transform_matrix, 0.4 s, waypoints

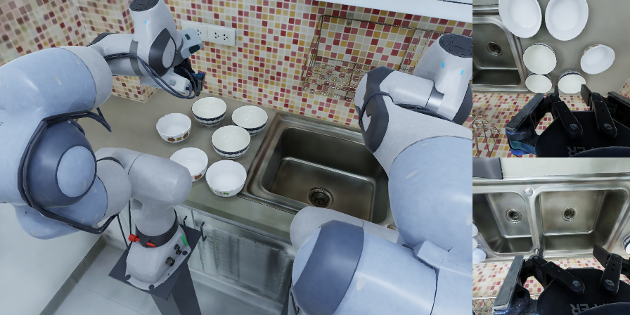R 347 -305 323, 31 2 -95, 1 100 3, 88. L 364 303 323, 38 -2 -92, -2 100 -3, 45. Camera -364 -148 903, 64 26 -73, 37 -93 -1
right matrix: -0.951 0.011 0.310 0.347 0.019 1.000 0.024 -0.305 -0.310 0.028 -0.950 0.323; gripper: 0.088
left matrix: -0.924 -0.024 0.381 0.364 -0.035 0.999 -0.022 0.303 -0.380 -0.034 -0.924 0.323; gripper: 0.045

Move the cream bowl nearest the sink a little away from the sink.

right matrix: -1.000 -0.003 0.003 0.341 -0.003 1.000 0.004 -0.320 -0.003 0.004 -1.000 0.220
left matrix: -0.972 -0.157 0.175 0.404 -0.179 0.977 -0.115 0.290 -0.153 -0.143 -0.978 0.197
